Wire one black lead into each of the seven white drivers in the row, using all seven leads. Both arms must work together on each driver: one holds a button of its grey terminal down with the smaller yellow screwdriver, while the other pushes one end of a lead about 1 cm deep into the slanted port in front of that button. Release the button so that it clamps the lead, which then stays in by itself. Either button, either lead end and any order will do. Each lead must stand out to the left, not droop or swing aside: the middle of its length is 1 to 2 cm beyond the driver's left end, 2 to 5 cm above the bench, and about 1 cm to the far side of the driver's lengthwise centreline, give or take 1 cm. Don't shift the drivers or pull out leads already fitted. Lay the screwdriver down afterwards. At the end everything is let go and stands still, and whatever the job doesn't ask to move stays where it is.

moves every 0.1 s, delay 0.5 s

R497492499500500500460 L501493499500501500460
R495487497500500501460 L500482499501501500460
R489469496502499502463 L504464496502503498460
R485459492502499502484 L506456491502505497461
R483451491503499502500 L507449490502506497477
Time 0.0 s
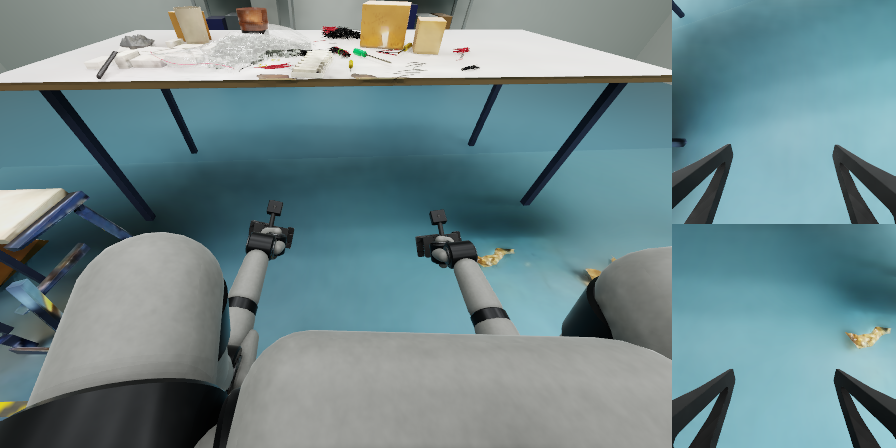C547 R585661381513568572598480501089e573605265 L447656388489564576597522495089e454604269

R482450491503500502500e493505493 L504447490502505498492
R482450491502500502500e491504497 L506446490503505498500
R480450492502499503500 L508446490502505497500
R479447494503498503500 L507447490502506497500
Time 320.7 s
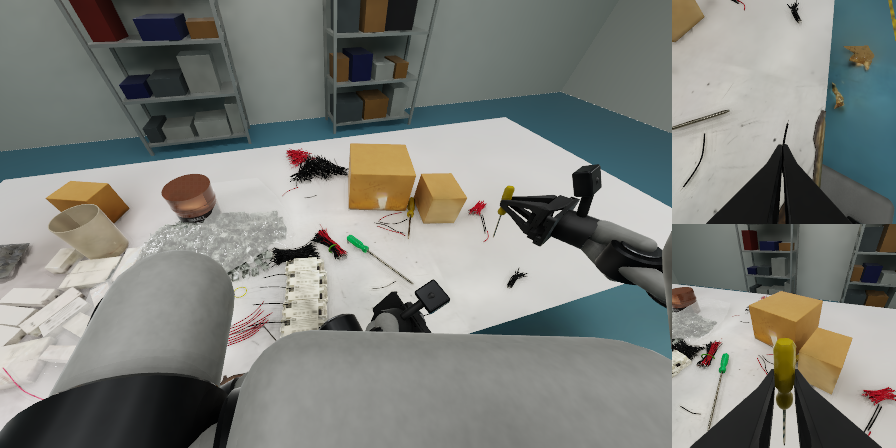C547 R591583345444517581582501557017e618516245 L546627301569561538543507410002e438596249

R472505487499495502490 L470500497506504506500
R467507484498495503490 L458502498507505510500
R482504491499498502490 L472500502506503507500
R479504490499497502490 L473500502505503506500
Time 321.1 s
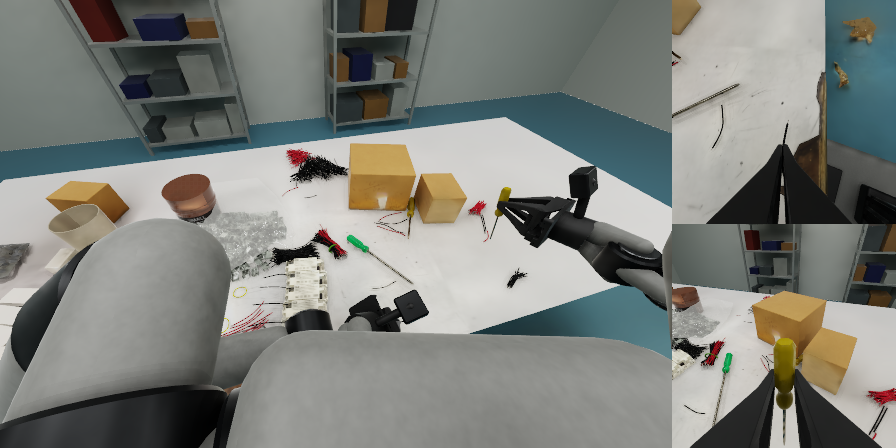C547 R589583345443518580582502558017e618516245 L533626298565567536534517408002e423577260

R472506487498496502490 L470499498506504506500
R465508483498494504490 L459502496506505510500
R479506490499496502490 L473502498504504507500
R478506490498497502490 L475502499505504506500
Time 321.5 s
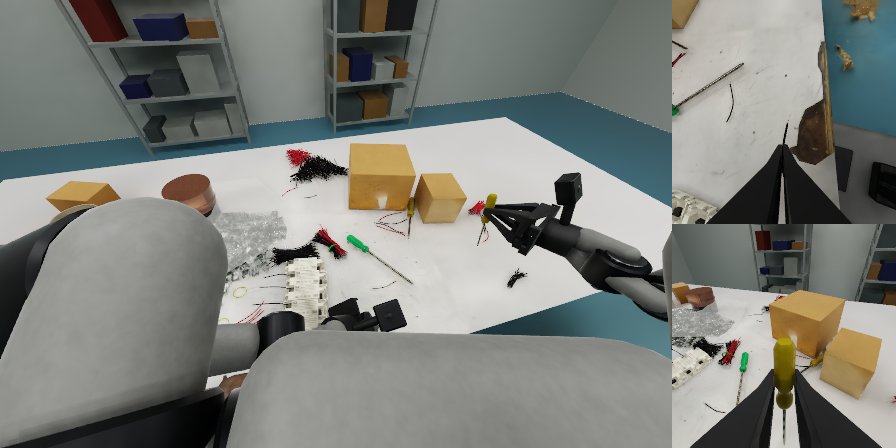C547 R578584340437517576578505563017e618516245 L520626296561571537526526407002e415559262

R471505487498496503490 L471501496506505507500
R464507482498494504490 L461503494506505510500e500459488
R478506489499497502490 L473503498504503506500e502473495
R478506490498497502490 L474502504508503506500
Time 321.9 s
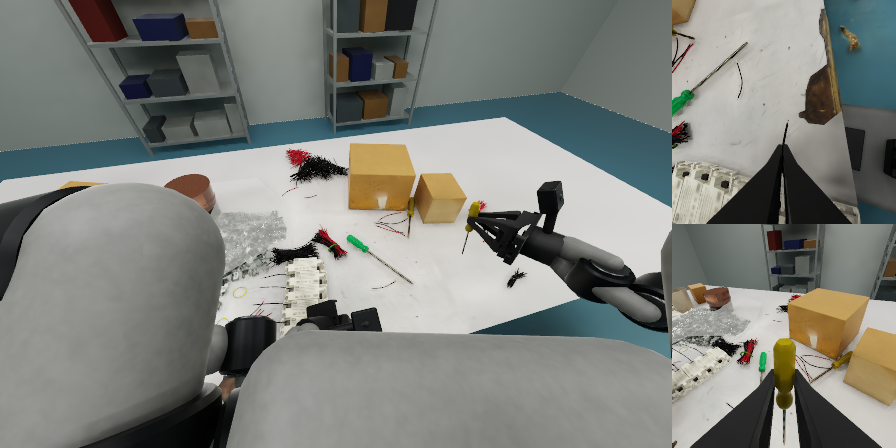C547 R570586336433517572574508567017e618517245 L510625295558572537519533407002e412546260

R472506487498495503490 L472502502509504508500
R463507482498494504490 L465504497509504510500
R477506489498497502490 L476503499506502506500
R477505490498497502490 L476503499507502506500
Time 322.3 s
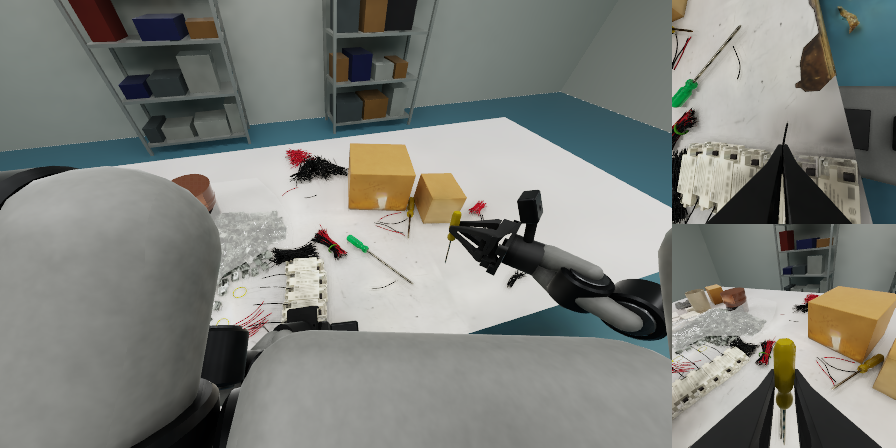C547 R559588331428516567569512571017e618519246 L500625292555575537510539408002e412534256

R472506487498495503490 L473502498509504507500
R464506483498494504490 L466504497509504509500
R476504489499496503490 L477503499506502506500
R477504489499496503490 L478502498506502505500
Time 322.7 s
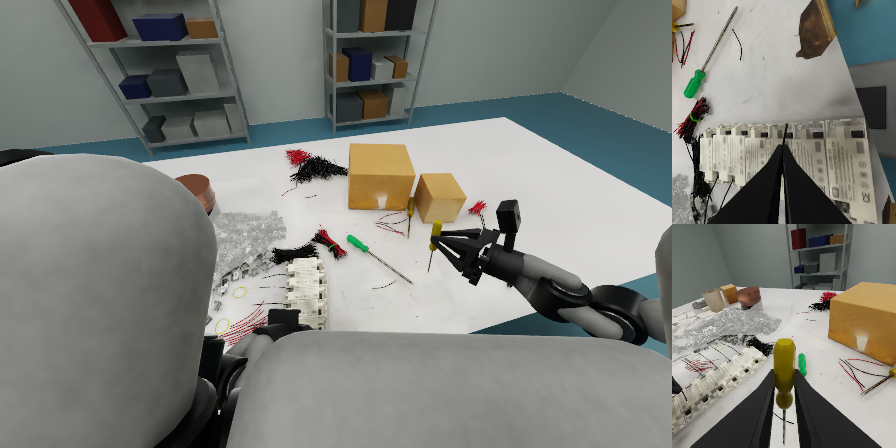C547 R548590325423515561563516576017e619523247 L489626292549576542501549413002e412526252

R471506486498495502490 L473502497509504507500
R464507483497495503490 L465504496509504509500
R476502489499497503490 L478502497506503505500
R478503489499497503490e496512511 L484502498505503504500
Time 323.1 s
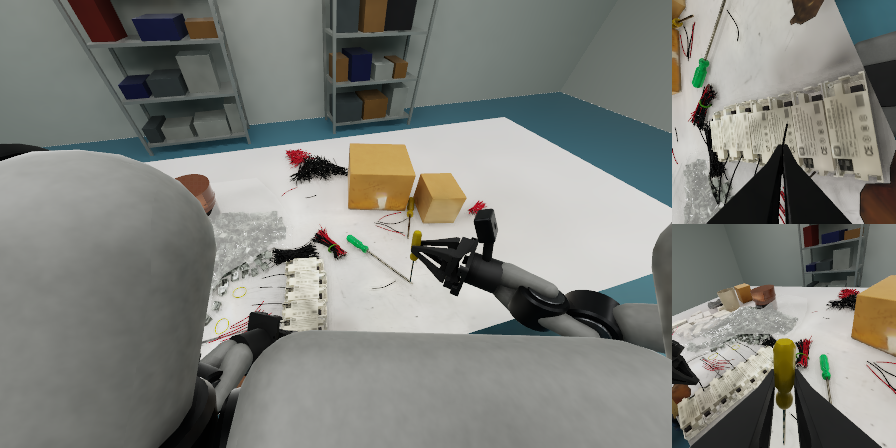C547 R539592321419514557558519579017e620527249 L481626292546575547492556418002e413521248

R472506487498495503490e495515514 L484504497506503505500
R464502487500493504490 L479506497507503506500
R477498495501497502490 L486504497504502504500
R477504493499497502490 L494507499502501503500
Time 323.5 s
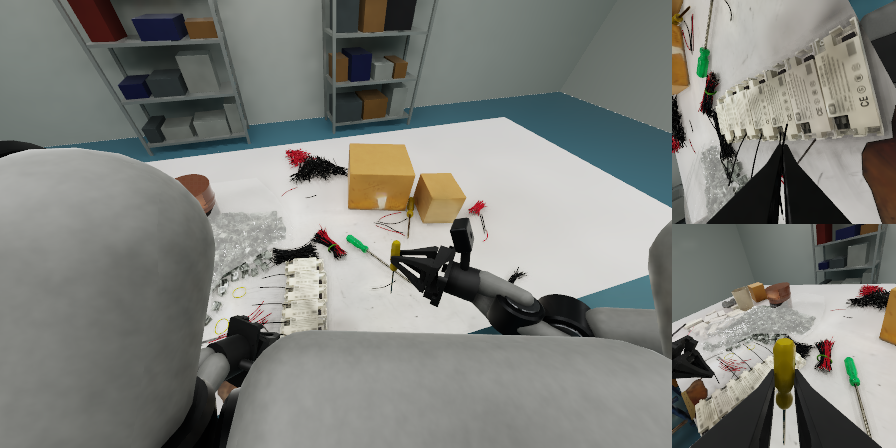C547 R528594317415513551553522582017e620533252 L471626291542574552484563424002e414518246

R471508490498495502490 L500509499
R462508488498494504490 L503511499
R477505494499497502490 L502508498
R477506495499497502490 L501506499
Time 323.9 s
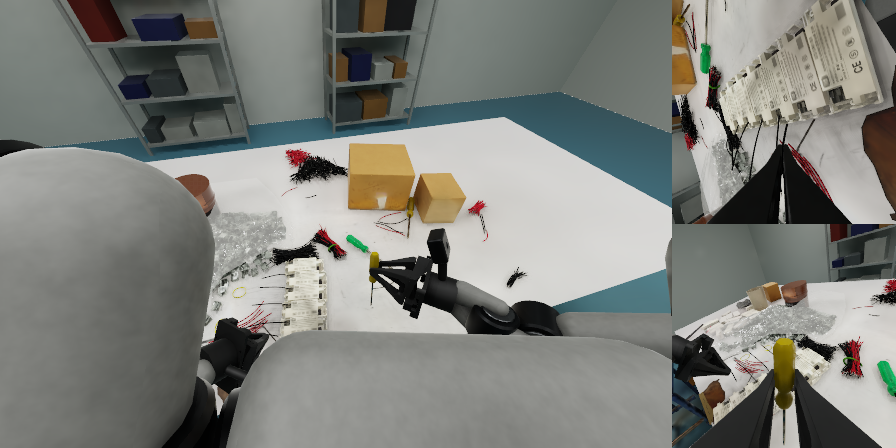C547 R517596312411511545546526585017e618540257 L466627291541572556477567430002e414518245

R471509495499496502490 L500506499
R462509492498494504490 L501506499
R475504494499497503490 L499505499
R477505496499497502490 L498504499
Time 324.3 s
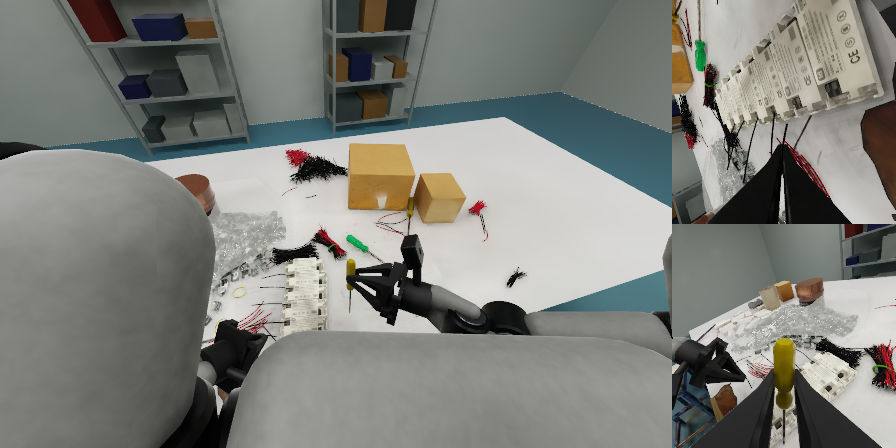C547 R505598308408508538539531587017e616550262 L466630291539573556476568430002e413520247

R471509495499496502490 L497503499
R464509493498495504490 L497503499
R475503495499497503490 L497502499
R481505496499497502490 L498502499
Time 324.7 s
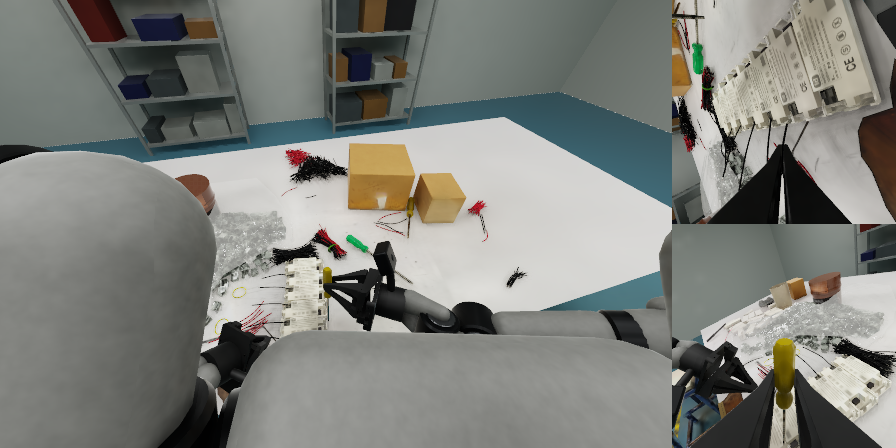C547 R494601306406506532532533589017e611559267 L467631291540573556476567430002e413521248

R482508497500497502490 L499502499
R480510495499497502490 L499502500
R483506495499497502490
R490502497
